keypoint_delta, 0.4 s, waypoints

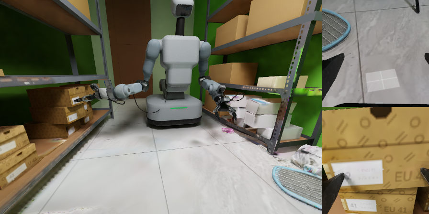R -542 153 757, -98 17 0, 0 0 100, 101. L 417 282 678, -2 57 -82, -100 -3 1, 101. Camera 401, 0 27 96, 100 1 0

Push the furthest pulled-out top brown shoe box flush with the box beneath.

R473499478489500522511501521
